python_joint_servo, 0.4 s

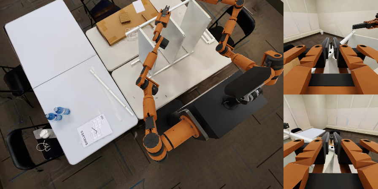R joints 145 -75 -43 -66 42 86 -65, 736 -498 559, 88 42 -22, 43 -90 -1, 10. L joints -144 -116 148 -43 -14 16 -21, 737 -249 560, 61 -76 -22, -78 -62 1, 10. Camera 106 378 1400, 21 -13 -97, -54 -84 0
right.servo_j([2.528, -1.316, -0.754, -1.160, 0.728, 1.498, -1.138])
right.gripper.move(0.010)
left.servo_j([-2.506, -2.019, 2.591, -0.757, -0.238, 0.286, -0.366])
left.gripper.move(0.010)

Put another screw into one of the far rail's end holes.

right.servo_j([2.503, -1.310, -0.738, -1.155, 0.749, 1.494, -1.167])
right.gripper.move(0.004)
left.servo_j([-2.483, -2.009, 2.592, -0.748, -0.228, 0.259, -0.361])
left.gripper.move(0.005)
